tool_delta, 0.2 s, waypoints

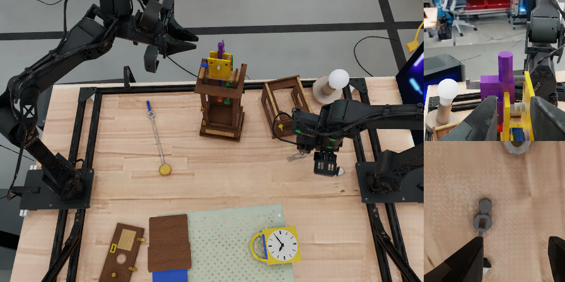R 295 924 376, 11 99 9, 21 -11 97, 34. L -69 610 526, 97 16 -19, -19 0 -98, 18. Camera 1009, -3 91 41, 100 4 0

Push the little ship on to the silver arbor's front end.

R486493517508489508501 L499500501500499500499
